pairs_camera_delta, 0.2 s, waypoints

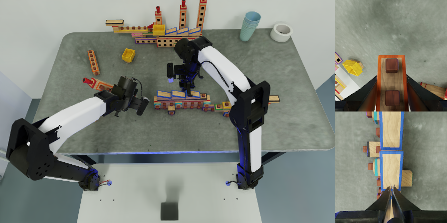R 67 -94 833, -15 48 86, -2 -88 48, 0. L -173 -71 851, -6 -20 98, -49 86 15, 32. Camera 823, -1 -48 -88

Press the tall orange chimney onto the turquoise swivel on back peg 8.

R: position x=+0 y=+0 z=+0 rotation rx=-0.1 ry=-0.2 rz=+0.3 | L: position x=+36 y=+25 z=-6 rotation rx=+1.3 ry=-3.7 rz=+18.3 grip=-32
